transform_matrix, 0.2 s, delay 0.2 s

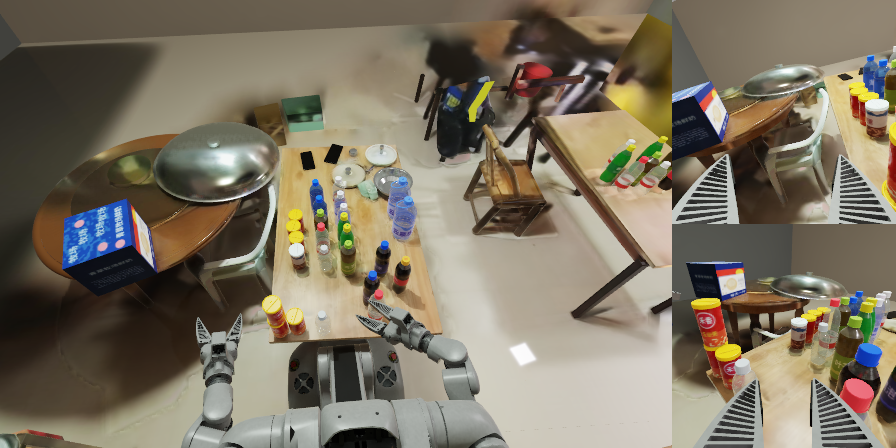R 394 -82 222, 65 64 -42, 71 -71 1, 58. L 382 406 270, 90 23 -36, 13 -95 -27, 118. Camera -74 28 1301, 62 -3 -78, -7 -100 -3
right matrix: 0.291 0.706 0.646 0.394 0.307 -0.708 0.636 -0.082 0.906 0.013 -0.422 0.222; gripper: 0.058
left matrix: 0.409 0.134 0.903 0.382 -0.197 -0.953 0.230 0.406 0.891 -0.272 -0.364 0.270; gripper: 0.118

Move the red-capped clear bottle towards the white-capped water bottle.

right matrix: 0.334 0.646 0.686 0.406 0.287 -0.763 0.579 -0.166 0.898 0.003 -0.440 0.240; gripper: 0.060
left matrix: 0.409 0.134 0.903 0.382 -0.197 -0.953 0.231 0.406 0.891 -0.272 -0.364 0.270
